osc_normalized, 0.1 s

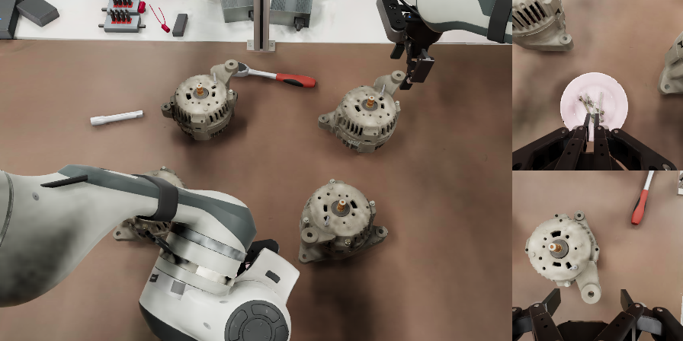R 732 -297 160, -1 13 -99, 100 8 0, 88. L 259 31 77, 41 8 -91, 20 -98 0, 8. Camera 0 0 911, 53 1 -84, 2 -100 0

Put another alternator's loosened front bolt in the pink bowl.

[0.001, 0.000, -0.002, 0.000, 0.000, 0.000, -0.91, 0.000, 0.000, 0.000, 0.000, 0.000, 0.000, 0.88]
